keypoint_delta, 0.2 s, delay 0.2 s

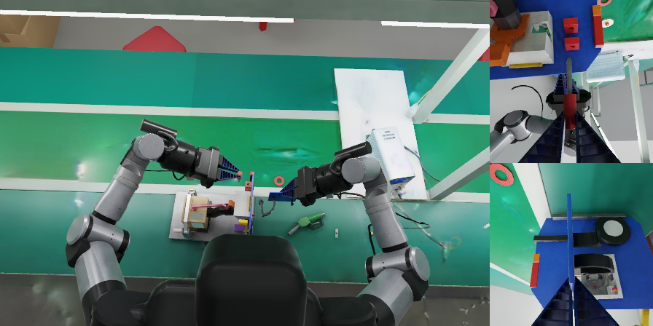R 134 1047 366, -64 77 2, -3 0 -100, 4. L -9 963 397, 85 53 -7, 11 -3 99, 13. Camera 1227, 1 91 41, 100 -1 0

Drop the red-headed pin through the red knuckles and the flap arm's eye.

R490498502499498495499498504 L517513501500497489504496515
